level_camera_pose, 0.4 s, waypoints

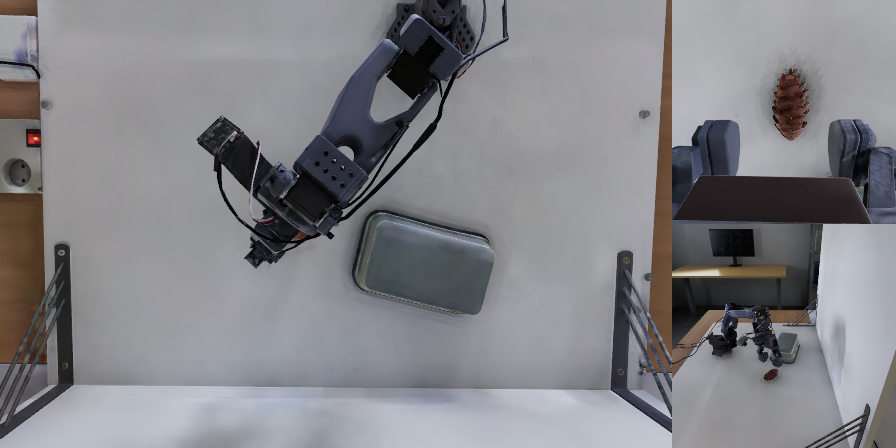R -48 549 -34, -16 98 -14, 67 21 71, 63. Camera 618, 1 100 -7, 100 -1 0
R488637242484598486567521571063

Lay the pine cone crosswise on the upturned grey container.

R487646241489599491568514572062
